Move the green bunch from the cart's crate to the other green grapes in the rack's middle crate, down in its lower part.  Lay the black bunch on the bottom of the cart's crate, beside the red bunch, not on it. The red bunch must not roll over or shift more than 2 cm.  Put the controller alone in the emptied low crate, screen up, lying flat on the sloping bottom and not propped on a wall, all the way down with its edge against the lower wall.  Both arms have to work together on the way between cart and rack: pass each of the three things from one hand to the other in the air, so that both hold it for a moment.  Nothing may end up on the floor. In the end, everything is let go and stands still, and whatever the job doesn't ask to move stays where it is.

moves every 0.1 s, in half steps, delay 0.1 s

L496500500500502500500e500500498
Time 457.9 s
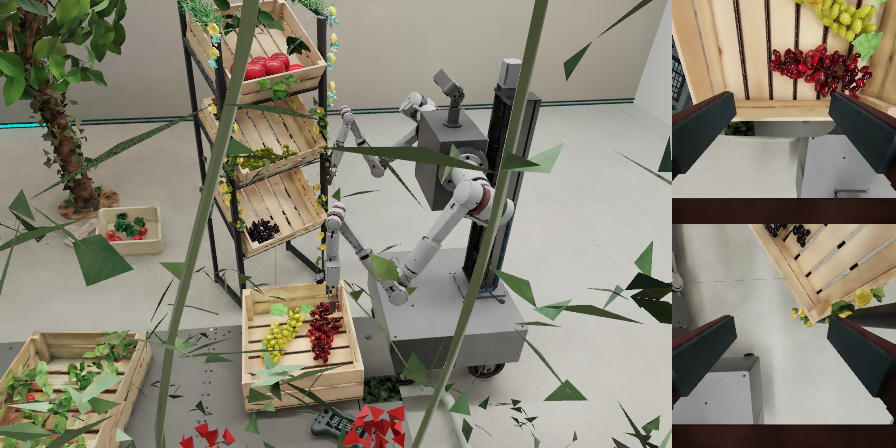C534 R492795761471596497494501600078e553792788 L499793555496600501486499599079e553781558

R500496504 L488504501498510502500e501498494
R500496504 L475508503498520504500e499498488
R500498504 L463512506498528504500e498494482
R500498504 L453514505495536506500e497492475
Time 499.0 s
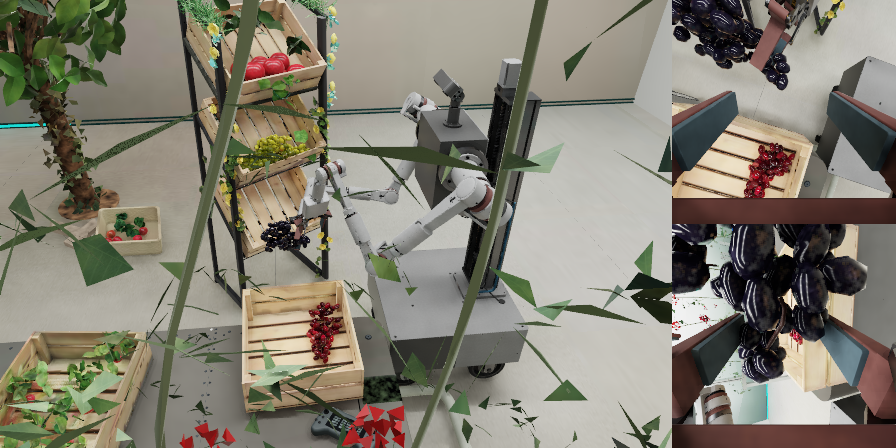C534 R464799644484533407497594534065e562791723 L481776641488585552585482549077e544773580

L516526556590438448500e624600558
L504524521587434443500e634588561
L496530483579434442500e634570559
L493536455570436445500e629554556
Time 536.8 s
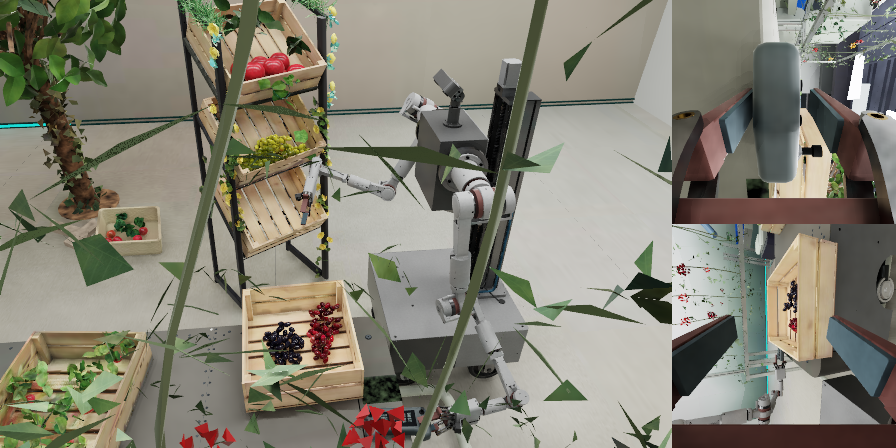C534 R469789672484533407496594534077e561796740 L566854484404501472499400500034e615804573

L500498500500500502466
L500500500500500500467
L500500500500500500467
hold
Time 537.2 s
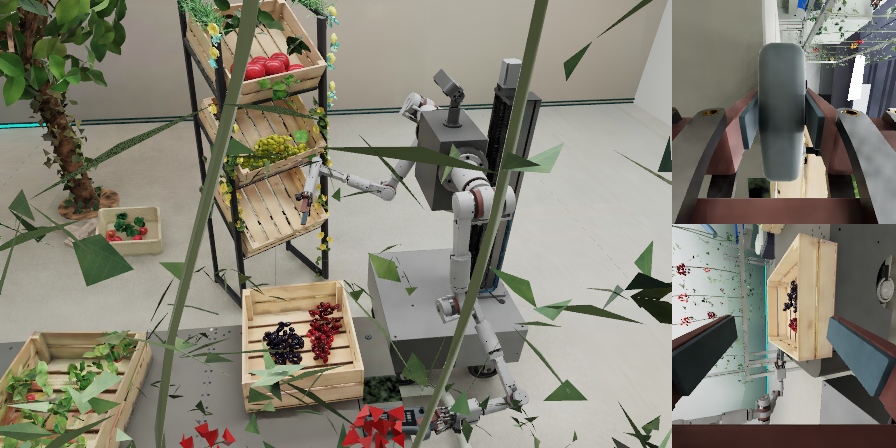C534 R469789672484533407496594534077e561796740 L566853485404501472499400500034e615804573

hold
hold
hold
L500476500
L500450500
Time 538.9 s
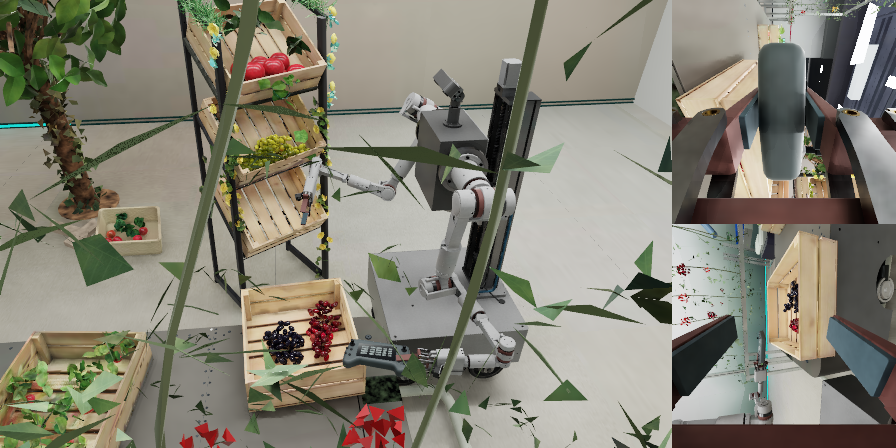C534 R469789672484533407496594534077e561796740 L547807514400501501499400500034e602801595

L453440565500520500490
L452440567500520500490
L472464539500510500490e469492507
L491488509e478496500
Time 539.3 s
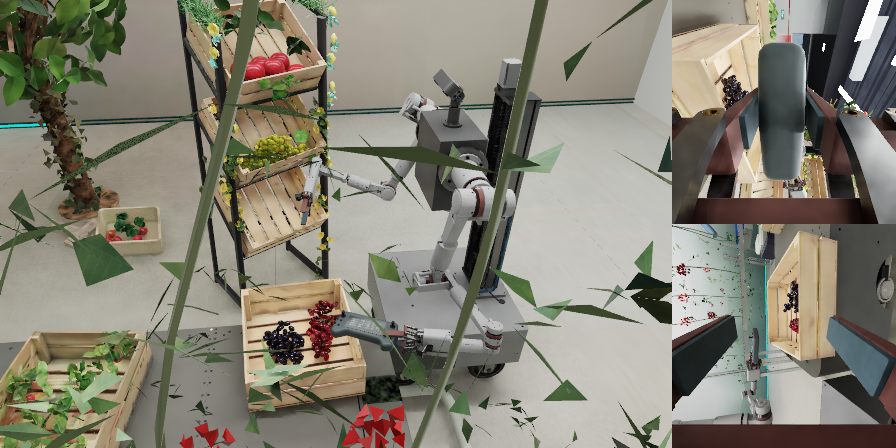C534 R469789672484533407496594534077e561796740 L538797527401501514499400500034e597800598

hold
hold
hold
L496500502500502502490e500500498
L485500512500506500490e502500498
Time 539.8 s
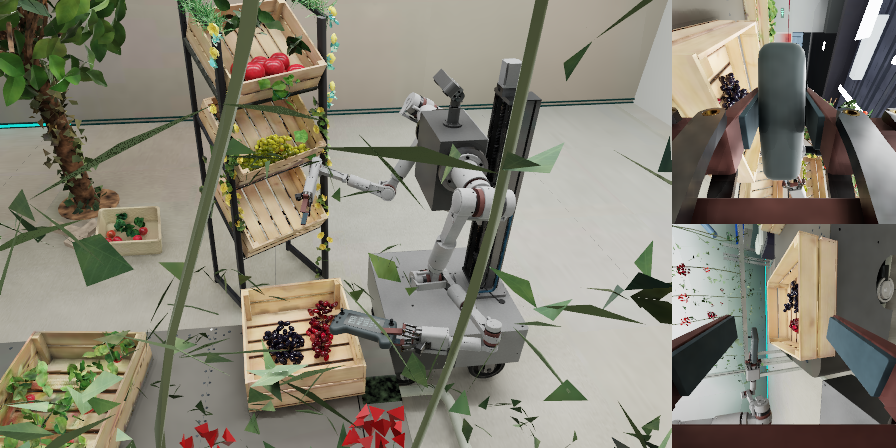C534 R469789672484533407496594534077e561796740 L538797526401501514499400500034e595799598

L467500527502512498490e502500500
L449500541504520498490e504500502
L436498555504524500490e504500502
L428496569502528498490e504500504
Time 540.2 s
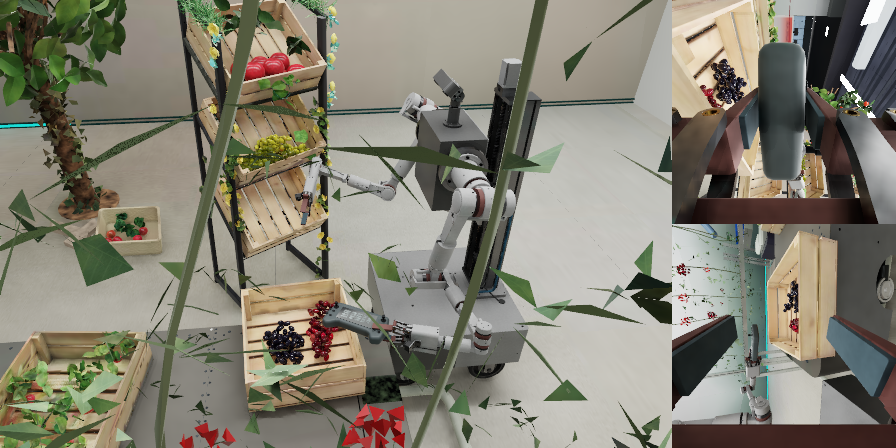C534 R469789672484533407496594534077e561796740 L528796534404501526498400499034e596799598

L422494584502532498490e504500504
L419492600504534498490e503500506
L419488614504536498490e503500508
L424484626502538500490e501500506
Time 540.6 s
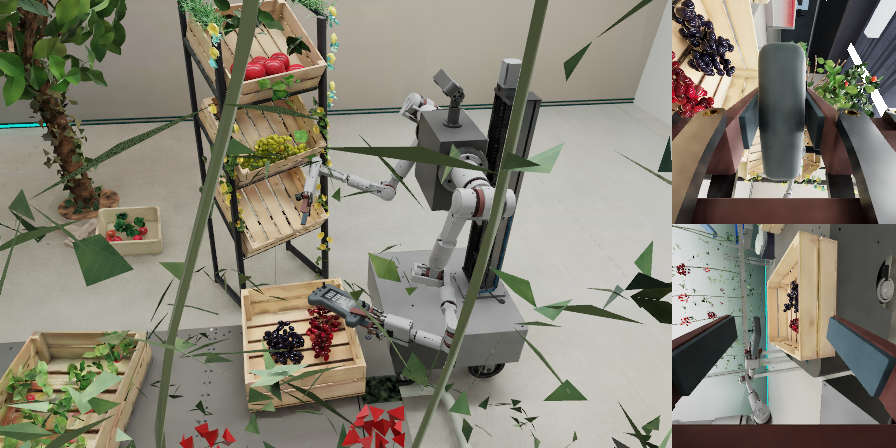C534 R469789672484533407496594534077e561796740 L511795554413502549496400497034e596799599

L433480635500540500490e499500506
L440478640500538500490e497500508
L450472643500536502490e499498510
L462470645500536504490e497498510
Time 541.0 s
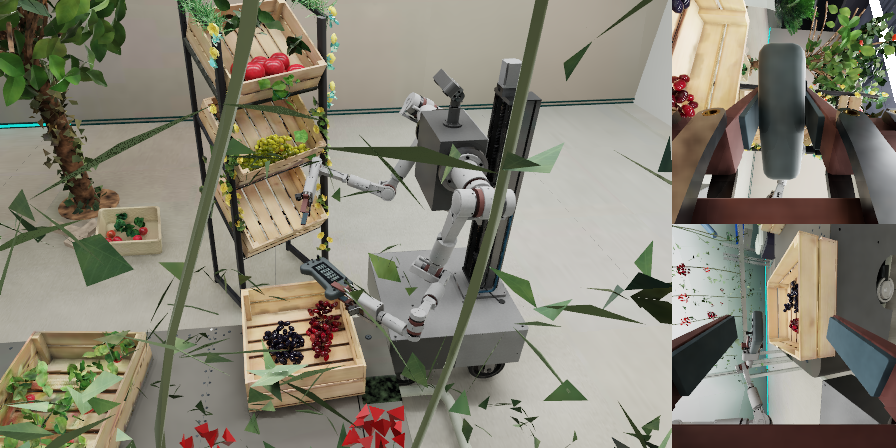C534 R469789672484533407496594534077e561796740 L498791583430502571496400498034e596799600

L475468638498534504490e495498508
L484468629498532504490e495498508
L491470618500528504490e495498508
L497472600500522504490e497498508
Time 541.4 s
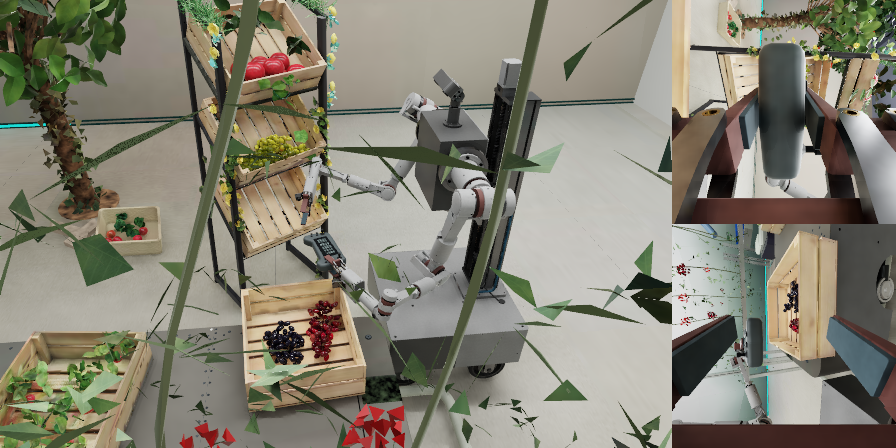C534 R469789672484533407496594534077e561796740 L494785611448501586498400500034e596799602

L501476583498518504490e497498508
L503482561498514502490e498498504
L502490534500508502490e498500502
L501496512e500500502
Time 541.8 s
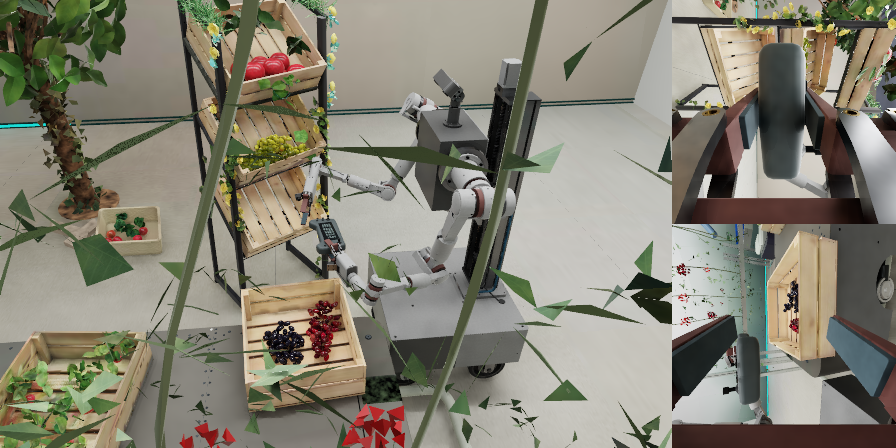C534 R469789672484533407496594534077e561796740 L495781624457501590500400501034e595799603

hold
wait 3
R513496493494496499500e504502498
R544486481481484494500e509502495
R574476472469472491500e511502491
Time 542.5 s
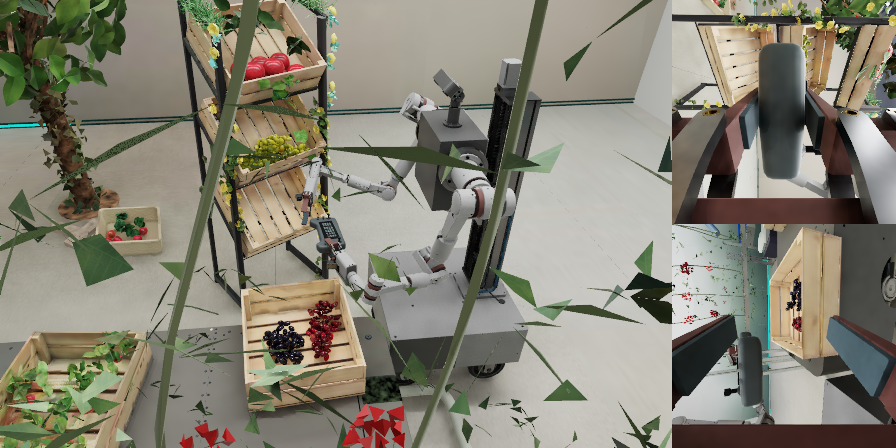C534 R473788670490527404497596528077e562796740 L495781624457501590500400501034e595799603

R583464477461470490500e513502489
R574462488463474492500e513502489
R547474495474484495500e509502493
R516490500490494497500e502500498
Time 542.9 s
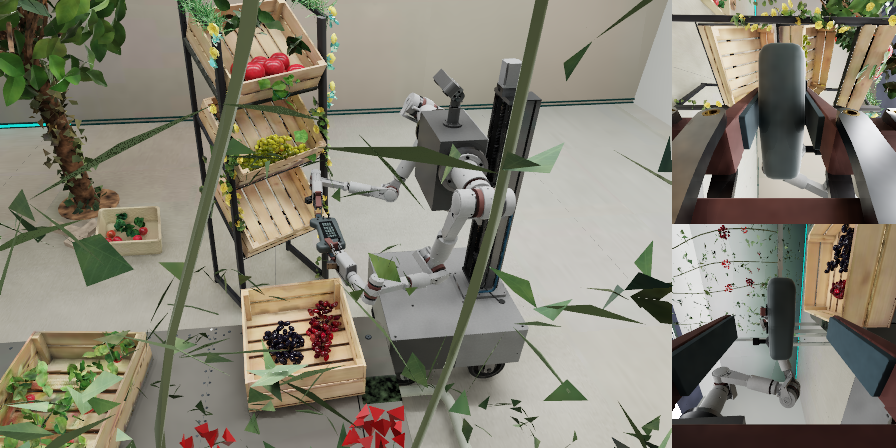C534 R488780667509503400499600502077e564797738 L495781624457501590500400501034e595799603

hold
hold
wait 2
R501500488
R503500476
